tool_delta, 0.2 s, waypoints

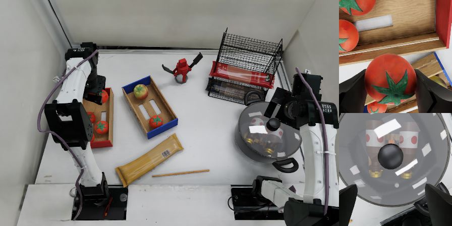R 402 712 380, 28 82 50, 88 -1 -47, 87. L -287 809 534, -24 97 5, 7 -3 100, 56. Camera 951, 1 87 49, 100 -1 0

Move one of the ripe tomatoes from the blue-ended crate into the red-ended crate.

R500500500500500500501 L507492521506501491495
